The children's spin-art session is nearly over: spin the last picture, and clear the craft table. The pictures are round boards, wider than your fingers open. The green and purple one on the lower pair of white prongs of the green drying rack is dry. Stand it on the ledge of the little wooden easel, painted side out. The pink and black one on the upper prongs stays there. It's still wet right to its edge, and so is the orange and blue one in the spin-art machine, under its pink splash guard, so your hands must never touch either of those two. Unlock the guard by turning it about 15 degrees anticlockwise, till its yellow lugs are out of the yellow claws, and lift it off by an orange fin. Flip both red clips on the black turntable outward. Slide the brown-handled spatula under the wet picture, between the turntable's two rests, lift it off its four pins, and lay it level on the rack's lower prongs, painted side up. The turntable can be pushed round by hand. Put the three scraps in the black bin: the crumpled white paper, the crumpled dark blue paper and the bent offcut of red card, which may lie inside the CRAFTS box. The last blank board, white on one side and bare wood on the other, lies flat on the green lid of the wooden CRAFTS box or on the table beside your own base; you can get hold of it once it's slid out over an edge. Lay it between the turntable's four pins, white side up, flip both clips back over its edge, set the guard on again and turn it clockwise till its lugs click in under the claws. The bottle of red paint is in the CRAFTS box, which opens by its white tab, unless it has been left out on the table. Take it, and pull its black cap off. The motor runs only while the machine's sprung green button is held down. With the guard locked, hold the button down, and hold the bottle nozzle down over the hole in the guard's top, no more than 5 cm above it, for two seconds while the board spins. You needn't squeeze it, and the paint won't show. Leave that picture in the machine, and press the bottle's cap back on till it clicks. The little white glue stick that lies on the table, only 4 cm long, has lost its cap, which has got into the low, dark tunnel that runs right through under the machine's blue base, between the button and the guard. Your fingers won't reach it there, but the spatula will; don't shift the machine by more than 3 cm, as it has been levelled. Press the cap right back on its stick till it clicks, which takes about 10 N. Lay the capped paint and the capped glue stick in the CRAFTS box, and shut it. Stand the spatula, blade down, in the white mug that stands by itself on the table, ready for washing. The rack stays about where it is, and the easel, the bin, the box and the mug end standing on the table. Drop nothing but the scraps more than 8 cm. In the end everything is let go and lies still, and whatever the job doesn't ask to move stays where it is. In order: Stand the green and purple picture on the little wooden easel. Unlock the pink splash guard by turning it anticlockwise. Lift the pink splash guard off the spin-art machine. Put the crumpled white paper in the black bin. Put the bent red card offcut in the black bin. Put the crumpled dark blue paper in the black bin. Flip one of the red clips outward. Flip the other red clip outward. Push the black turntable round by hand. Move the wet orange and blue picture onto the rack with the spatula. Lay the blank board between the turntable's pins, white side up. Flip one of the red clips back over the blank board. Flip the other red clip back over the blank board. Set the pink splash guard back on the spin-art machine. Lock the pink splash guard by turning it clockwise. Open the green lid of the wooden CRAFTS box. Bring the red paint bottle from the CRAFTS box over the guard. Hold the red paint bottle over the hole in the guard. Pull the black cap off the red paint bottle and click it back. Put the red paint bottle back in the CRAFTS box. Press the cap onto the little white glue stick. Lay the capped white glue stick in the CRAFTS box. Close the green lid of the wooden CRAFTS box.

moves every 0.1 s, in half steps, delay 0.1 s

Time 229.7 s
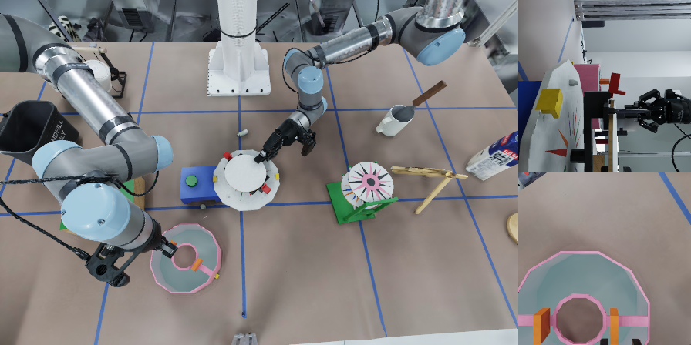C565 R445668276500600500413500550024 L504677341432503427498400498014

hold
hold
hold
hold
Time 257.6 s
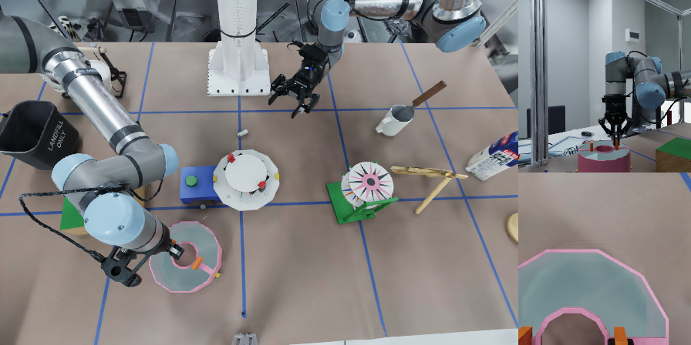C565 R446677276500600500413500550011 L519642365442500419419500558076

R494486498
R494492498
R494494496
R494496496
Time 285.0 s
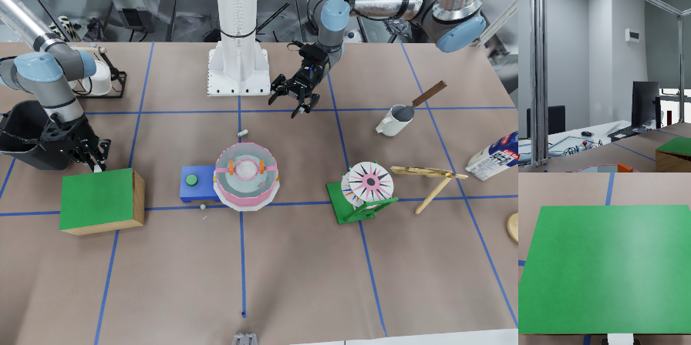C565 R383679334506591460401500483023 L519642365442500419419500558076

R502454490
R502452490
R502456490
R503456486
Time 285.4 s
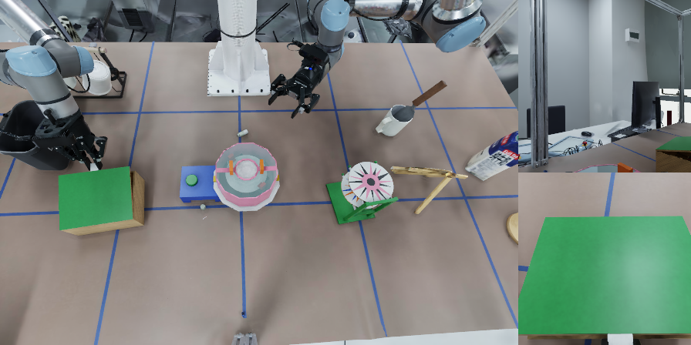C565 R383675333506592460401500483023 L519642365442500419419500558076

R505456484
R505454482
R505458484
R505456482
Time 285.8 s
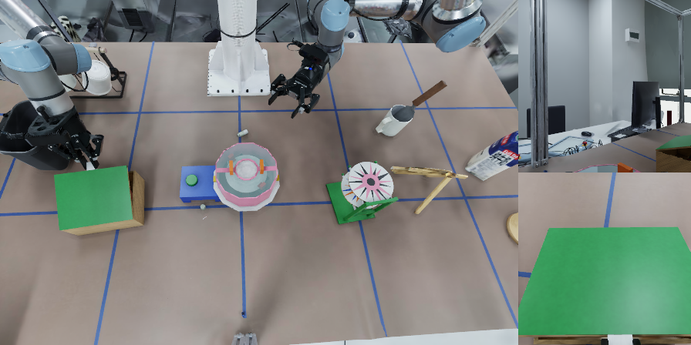C565 R383670331506592460401500484023 L519642365442500419419500558076

R505456480
R505454478
R505460480
R505460478
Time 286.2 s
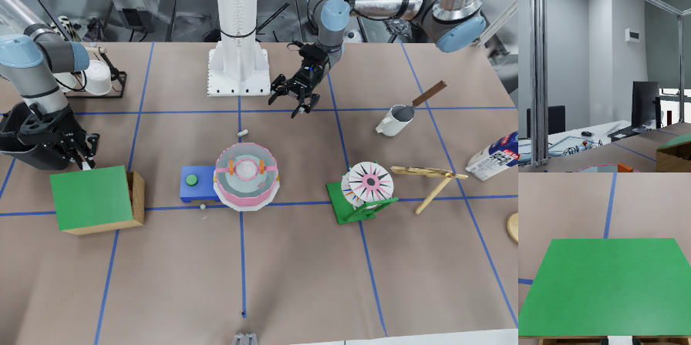C565 R384666329506592460401500484023 L519642365442500419419500558076

R505460476
R505458474
R505460476
R505460474
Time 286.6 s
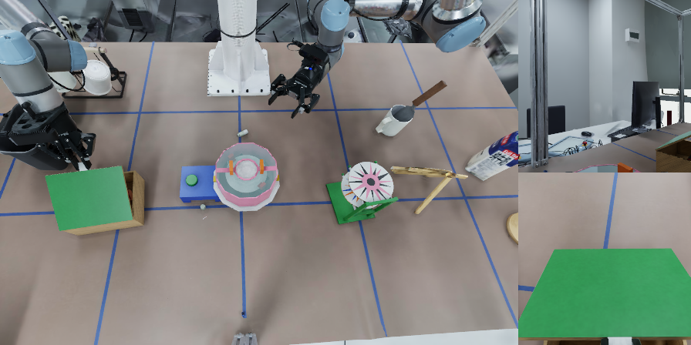C565 R384661326506592460401500484023 L519642365442500419419500558076

R505460474
R505460470
R505464474
R507464470
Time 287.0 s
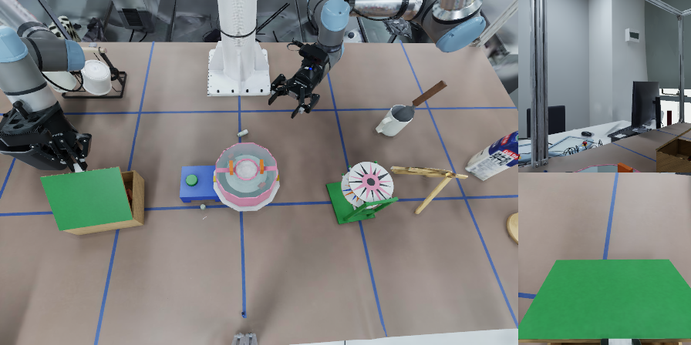C565 R385657324506592460401500484023 L519642365442500419419500558076

R508466468
R508466466
R505470470
R506470468
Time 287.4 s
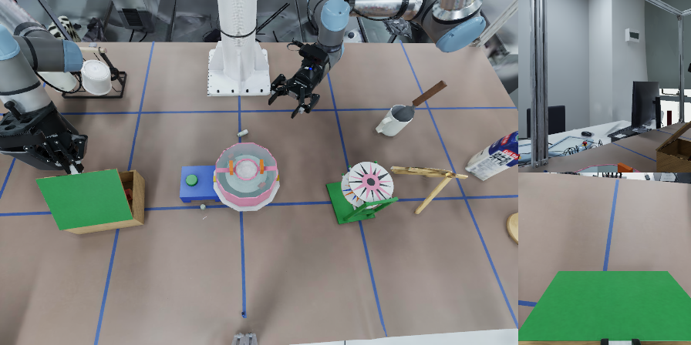C565 R386653320506592460401500483023 L519642365442500419419500558076

R506470466
R506470462
R506474466
R506474464506498500490
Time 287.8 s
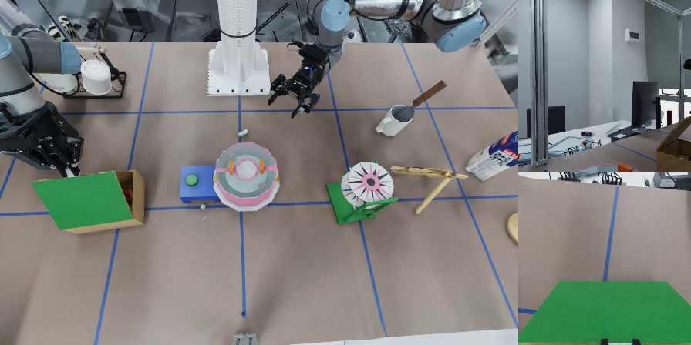C565 R386650316506592460401500483023 L519642365442500419419500558076

R506476462510498500490
R506474460514500501490
R506478464514500503490
R506478462518500503490
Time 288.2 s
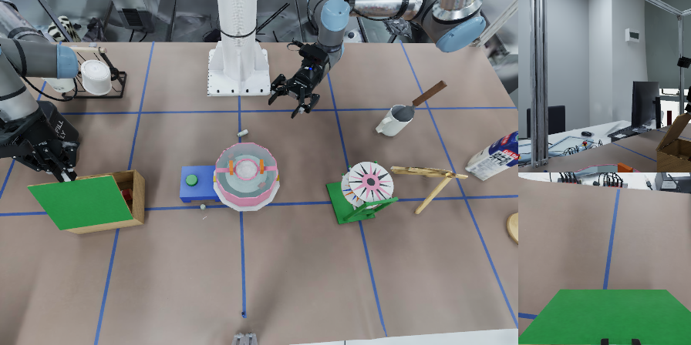C565 R387648312506593464401500483023 L519642365442500419419500558076

R506480462522500503490
R506480460526500503490
R506482464526500503490
R506482462526500503490
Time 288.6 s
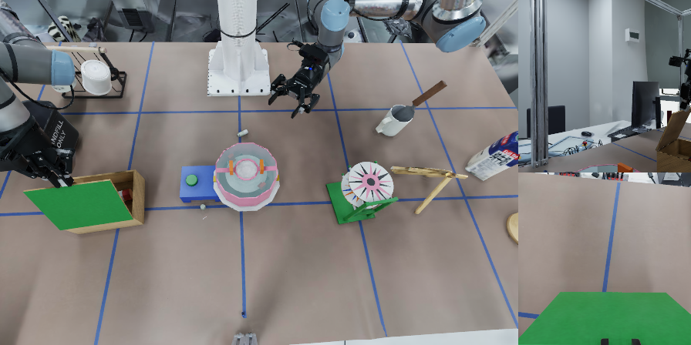C565 R388645307504596473401500483023 L519642365442500419419500558076

R506482460528500503490
R506482458528500503490
R506484462526500503490
R508486460526500503490
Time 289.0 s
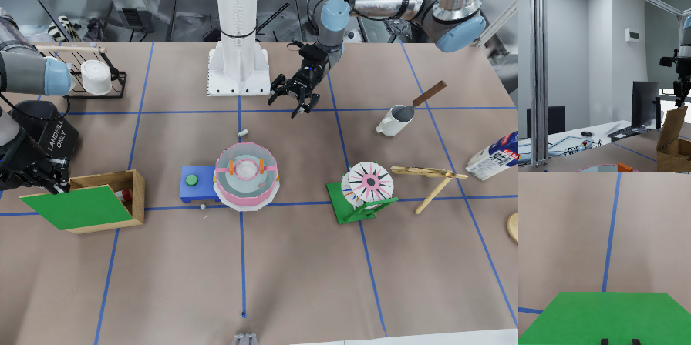C565 R388644303503599483401500483023 L519642365442500419419500558076

R508488458526500505490
R508488456528500505490
R508490460526500503490
R506490460526500503490
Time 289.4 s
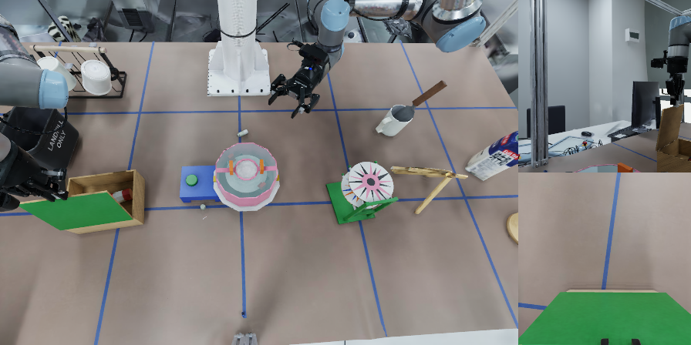C565 R389643298501600494402500483023 L519642365442500419419500558076

R506492462524500503490
R506494464524500503490
R506494466522502503490
R506494468520502503490
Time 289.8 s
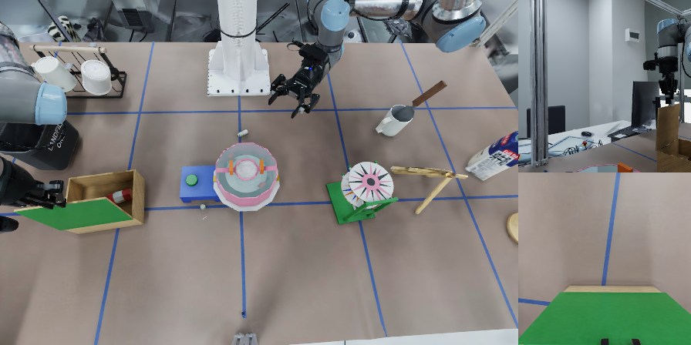C565 R390643293499600506402500483023 L519642365442500419419500558076

R505496470518502503490
R505496472516500503490
R505496474514500501490
R503496476514500501490
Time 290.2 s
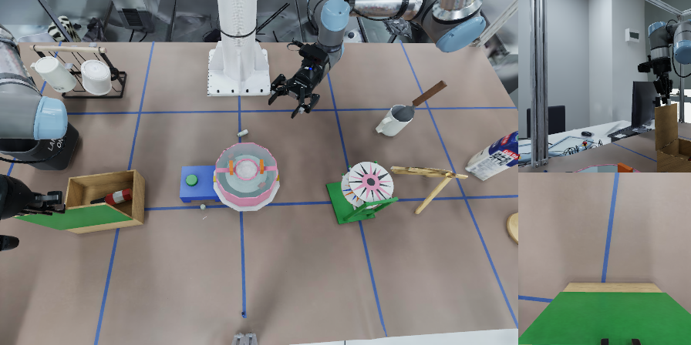C565 R391643290497599514401500483023 L519642365442500419419500558076

R503496478512500501490
R503496480512500501490
R503496482510500500490
R503498484508500500490
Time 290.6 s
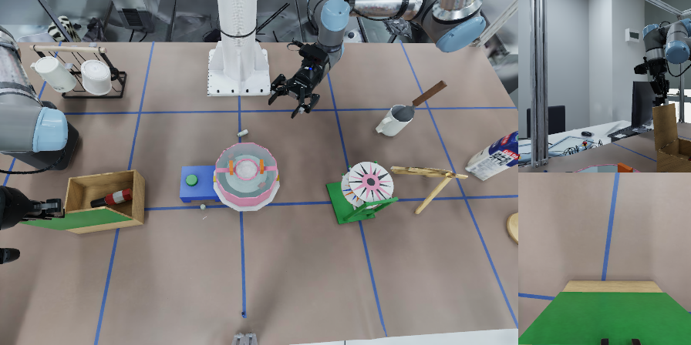C565 R391643288496598519401500483023 L519642365442500419419500558076

R503498486508500500490
R503498486506500500490
R501498488506500500490
R501498488
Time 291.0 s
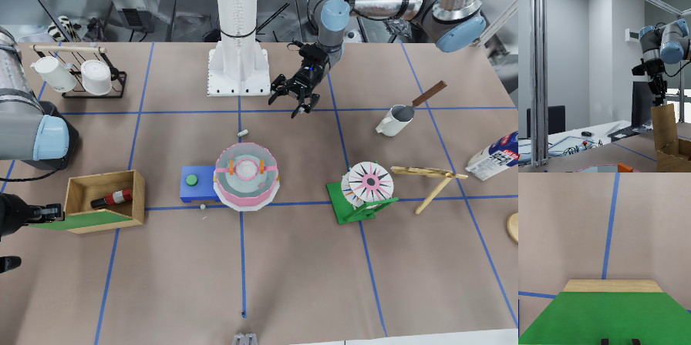C565 R391643287496597523401500483023 L519642365442500419419500558076

R501496488506500500490
R500496490
R500496490
R500496490504500500490
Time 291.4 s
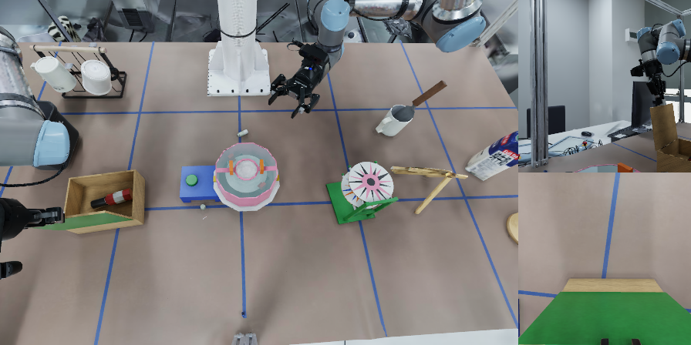C565 R392643286496597525402500483023 L519642365442500419419500558076

R500496490
R500498490504500500490
R500498490
R500498490504502500490
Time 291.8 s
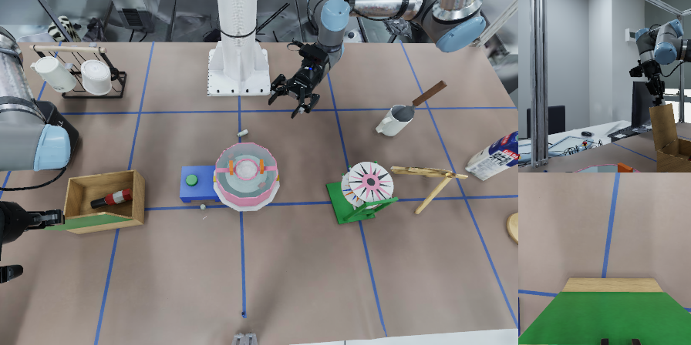C565 R392644285495596526402500483023 L519642365442500419419500558076

R500496490506502500490
R500496490
R500496492
R500496494
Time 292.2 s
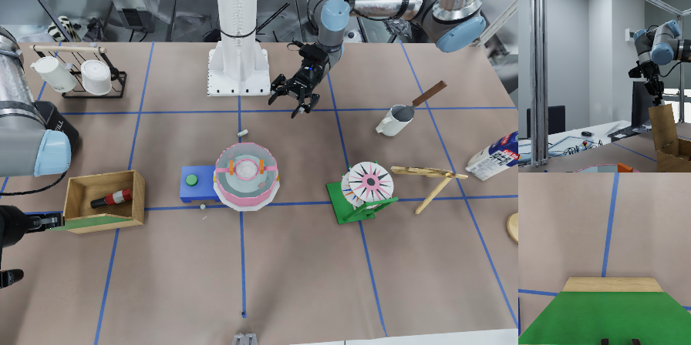C565 R392644284495596529401500483023 L519642365442500419419500558076

R500496496
R500496496
R500496496
R500496498
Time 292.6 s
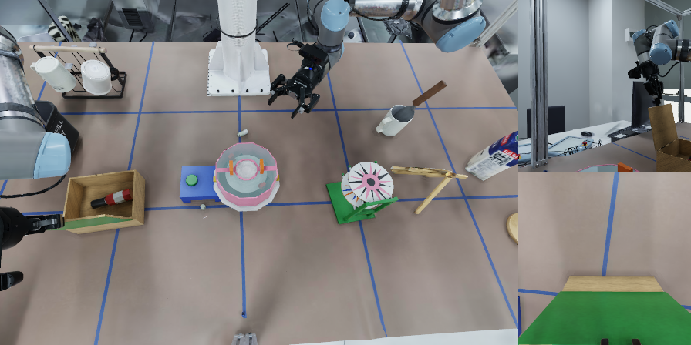C565 R392644284495595529401500483023 L519642365442500419419500558076

hold
hold
hold
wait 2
R500502500500498500523
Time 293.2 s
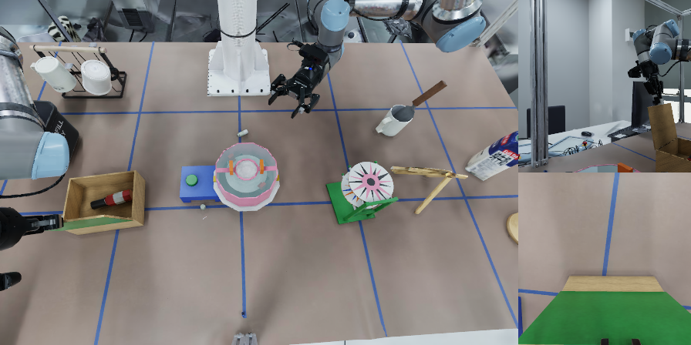C565 R392643283495596529401500483023 L519642365442500419419500558076

R500502500500500500523
R498502500500500500523
R498502500500500500523
R498502500500500500523
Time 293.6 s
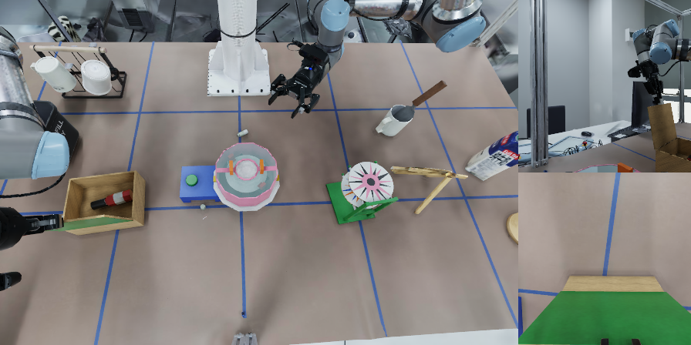C565 R392643283495596529401500483030 L519642365442500419419500558076

R498502502500500502508
hold
hold
hold
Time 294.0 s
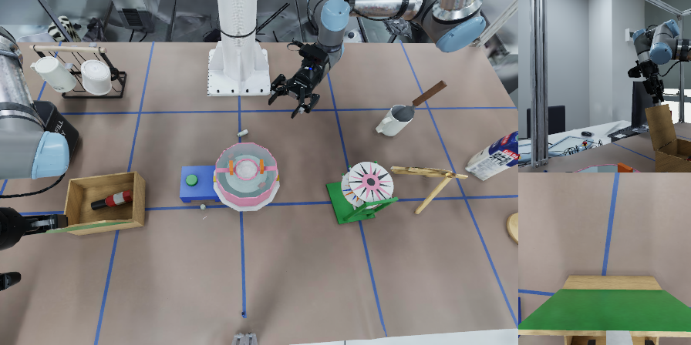C565 R392643283495596529401500483046 L519642365442500419419500558076

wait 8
R502472490
R505422474
R506394466
R504404468
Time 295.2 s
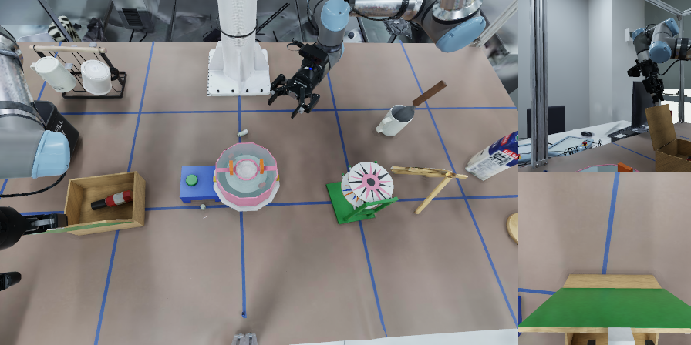C565 R392640283495596529401500483046 L519642365442500419419500558076

R501430478
R499458486
R498478492
R498488494
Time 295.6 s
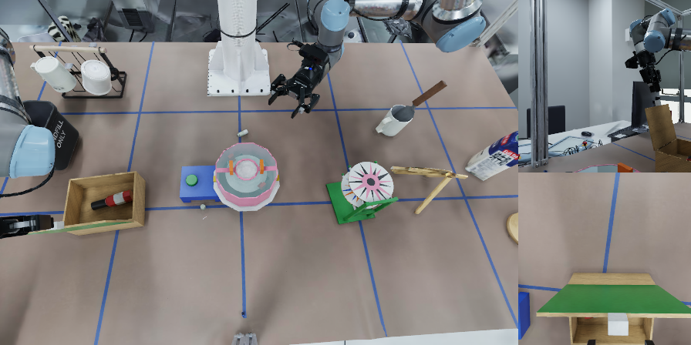C565 R393631280495596529401500483046 L519642365442500419419500558076

R498492496
R498494498
hold
hold
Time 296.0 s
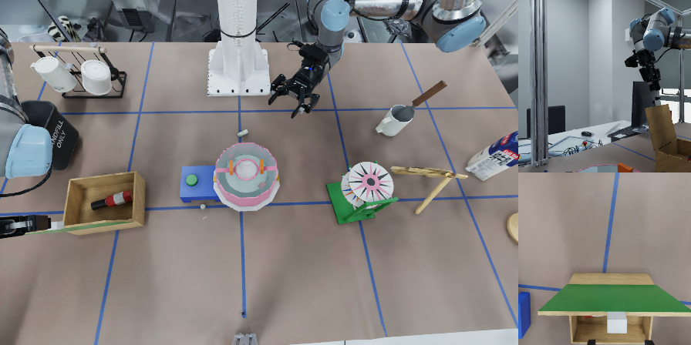C565 R393630279495596529401500483046 L519642365442500419419500558076

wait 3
R502504502
R502508508500506500500
R501516516498514502500
R503526526498524504500
R504536538496536506500
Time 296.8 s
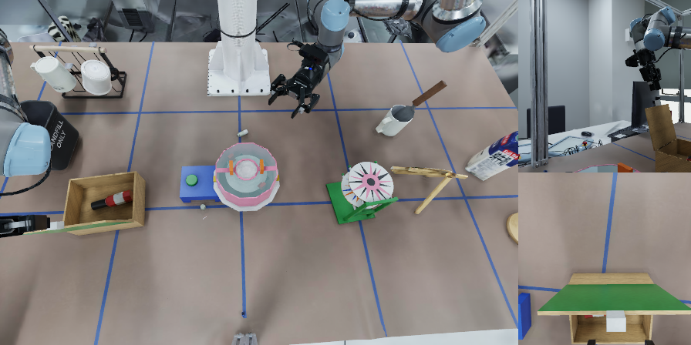C565 R392630280495596529401499486046 L519642365442500419419500558076

R506544550496544508500
R507548562496552510500
R507552572493558512500
R508552580493564512500
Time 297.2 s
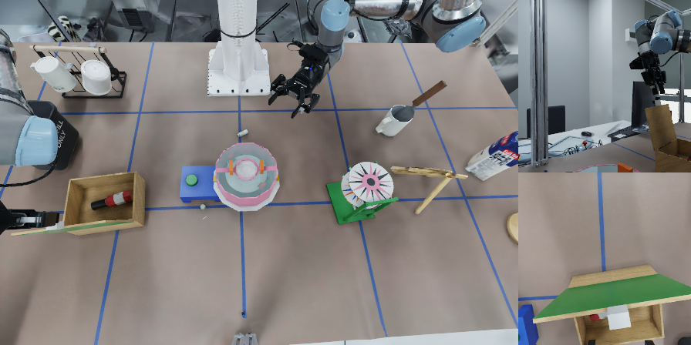C565 R393635285497596527400496503046 L519642365442500419419500558076

R508550588495566512500
R508548592495568512500
R507542596498568510500
R507538596498566510500
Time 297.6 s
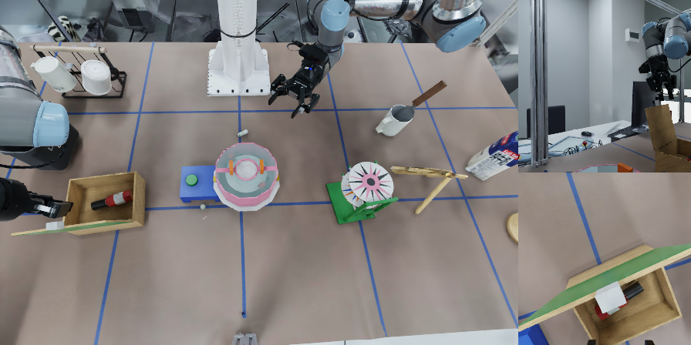C565 R394640295499597525405491530046 L519642365442500419419500558076

R508532592498562508500
R506528586498558508500
R504522578500550506500
R505516564500540504500
